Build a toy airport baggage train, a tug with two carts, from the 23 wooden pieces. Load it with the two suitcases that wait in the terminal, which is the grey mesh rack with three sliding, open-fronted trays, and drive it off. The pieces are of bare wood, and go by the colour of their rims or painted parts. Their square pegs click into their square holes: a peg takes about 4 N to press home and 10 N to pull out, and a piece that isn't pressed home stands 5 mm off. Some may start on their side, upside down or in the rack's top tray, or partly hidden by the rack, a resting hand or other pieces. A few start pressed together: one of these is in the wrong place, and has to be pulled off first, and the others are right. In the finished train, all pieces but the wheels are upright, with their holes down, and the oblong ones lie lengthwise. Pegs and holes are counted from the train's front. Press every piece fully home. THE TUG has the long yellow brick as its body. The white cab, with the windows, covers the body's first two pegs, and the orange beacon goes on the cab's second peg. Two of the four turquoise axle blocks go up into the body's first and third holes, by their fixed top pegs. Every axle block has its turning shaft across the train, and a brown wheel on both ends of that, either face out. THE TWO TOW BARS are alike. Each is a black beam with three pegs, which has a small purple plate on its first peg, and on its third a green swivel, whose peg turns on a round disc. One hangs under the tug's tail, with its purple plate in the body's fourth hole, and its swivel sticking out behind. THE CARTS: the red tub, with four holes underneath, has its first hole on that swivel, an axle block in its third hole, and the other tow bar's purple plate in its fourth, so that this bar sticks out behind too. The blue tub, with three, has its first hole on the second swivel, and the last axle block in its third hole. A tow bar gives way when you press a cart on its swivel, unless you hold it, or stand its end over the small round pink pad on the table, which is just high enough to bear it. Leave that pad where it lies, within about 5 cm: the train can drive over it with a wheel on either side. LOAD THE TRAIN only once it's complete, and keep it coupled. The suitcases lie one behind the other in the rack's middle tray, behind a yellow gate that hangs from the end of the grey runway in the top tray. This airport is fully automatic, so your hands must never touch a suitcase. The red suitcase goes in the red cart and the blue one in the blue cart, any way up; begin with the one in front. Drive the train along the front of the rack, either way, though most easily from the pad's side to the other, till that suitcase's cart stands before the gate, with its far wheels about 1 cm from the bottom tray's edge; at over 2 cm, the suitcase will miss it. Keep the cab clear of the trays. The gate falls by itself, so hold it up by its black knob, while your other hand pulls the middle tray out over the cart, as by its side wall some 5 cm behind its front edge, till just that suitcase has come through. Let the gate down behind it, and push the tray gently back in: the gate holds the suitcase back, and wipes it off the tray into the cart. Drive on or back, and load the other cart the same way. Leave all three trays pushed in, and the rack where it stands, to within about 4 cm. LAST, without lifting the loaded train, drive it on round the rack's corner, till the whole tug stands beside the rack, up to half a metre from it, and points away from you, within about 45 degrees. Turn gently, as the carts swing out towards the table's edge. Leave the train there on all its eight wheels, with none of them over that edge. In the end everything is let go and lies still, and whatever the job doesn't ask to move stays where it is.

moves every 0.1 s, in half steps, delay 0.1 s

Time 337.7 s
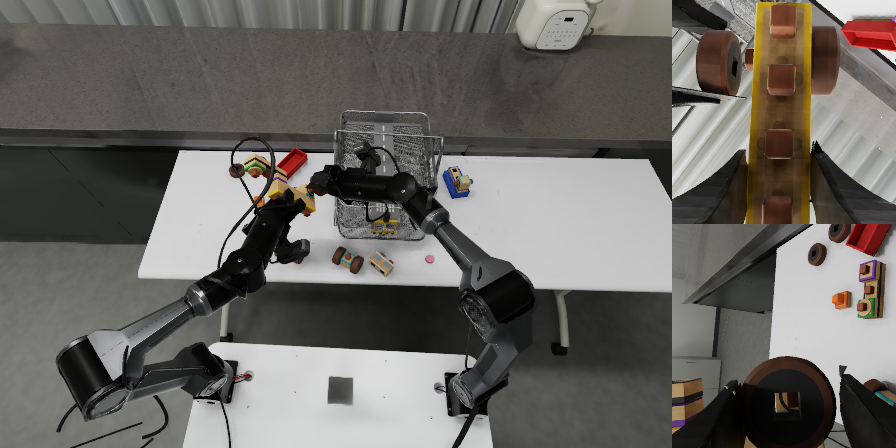C558 R486667380422544545553584510051 L469660368518530594418557497031

R493514496
R494512494
R497510494
R497510494
R497510494
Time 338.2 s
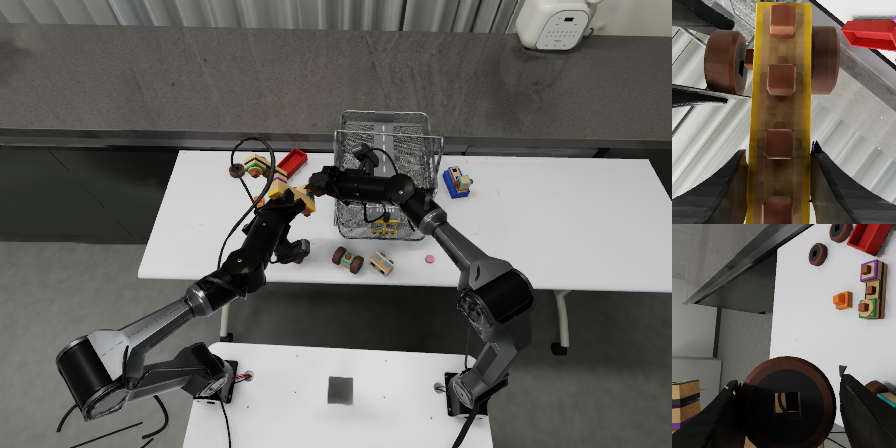C558 R485668381422543545553584510051 L469660368518530594418557497031

R497510494
R498510496
R498510496
R498508496
R500508494
R500508494
R500508494
R500506494
R500506494
R500506494
R500506494
R500506494
R500506494
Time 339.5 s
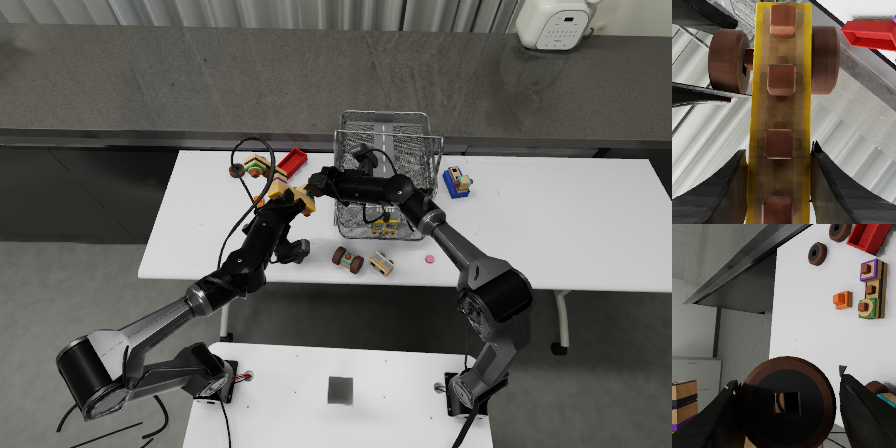C558 R485668381422544545553584510051 L469660368518530594418557497031

R498506496
R500504497
R500502497
R498502496
R498502496
R500502497
R498502496
R498502496
R498502496
R498502496
R500502497
R500502497
hold
R497504497
R496504496
R494506497
R493506496
R493506496
R494506497
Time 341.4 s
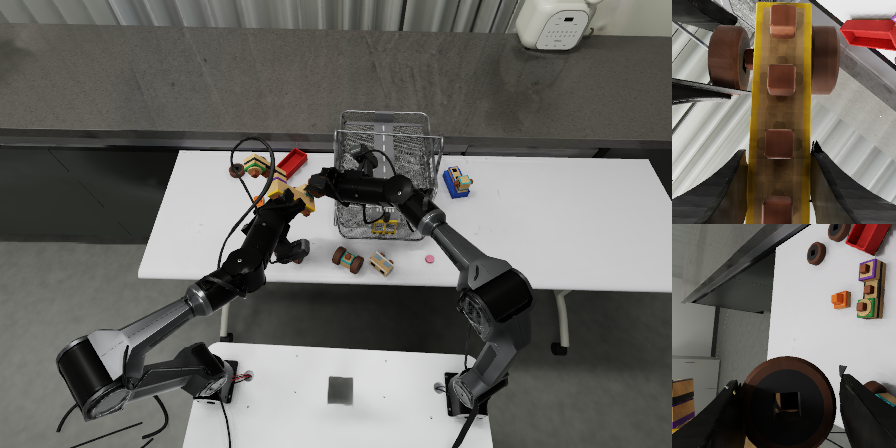C558 R485669380422544545553584511051 L469660368517530594418557497031

R494506497
R494506497
R494506497
R494506497
R494506497
R494506497
R496504496
R497504497
R497504497
R497502497
R497504497
R497504497
R497502497
R497502497
R497504497
R499504499
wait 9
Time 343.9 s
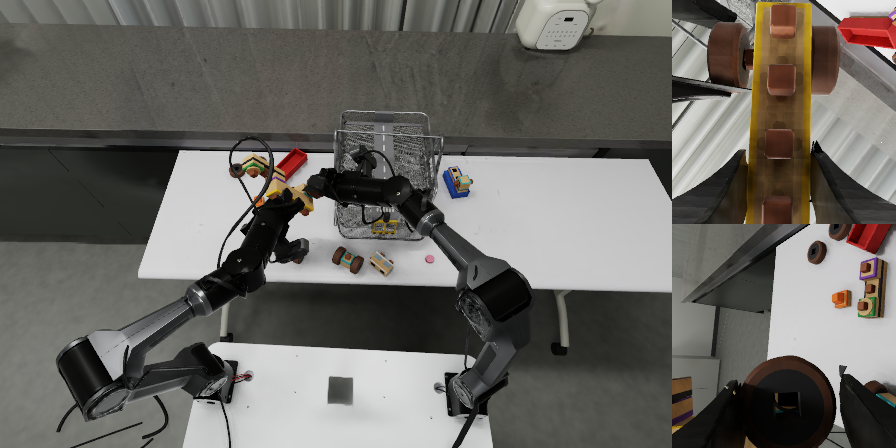C558 R484669380422544544553584511051 L468660368516530594418557496031

hold
R506498500
R510496501
R511494503
R511494503
R510494504
R506494503
R503494503
